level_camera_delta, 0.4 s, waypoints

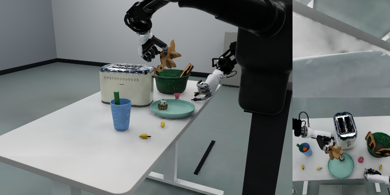R 250 430 1320, -55 82 12, -6 11 -99, 36, tips -45 120 185, -46 175 203, -49 123 148, -68 130 137, -88 137 128. L 79 181 1137, 87 42 27, -42 33 84, 10, tips 37 118 189, 39 166 199, 43 125 148, 65 130 141, 85 134 133. Camera 403, 0 31 95, 100 0 0

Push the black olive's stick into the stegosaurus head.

R500512500500499500483t500503499i499492499 L500500500500500500490t500499500i500500500
